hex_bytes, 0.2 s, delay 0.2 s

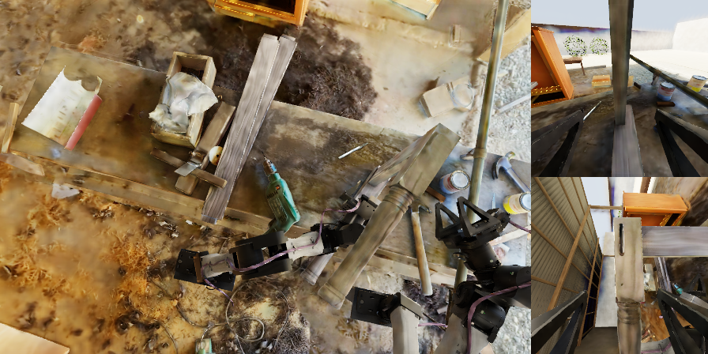R 413 689 95, -40 1 91, 5 100 1, 88. L 331 958 171, 61 11 79, 79 -1 -61, 89. Camera 1138, 0 97 23, 100 0 0

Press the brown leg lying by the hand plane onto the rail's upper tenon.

done
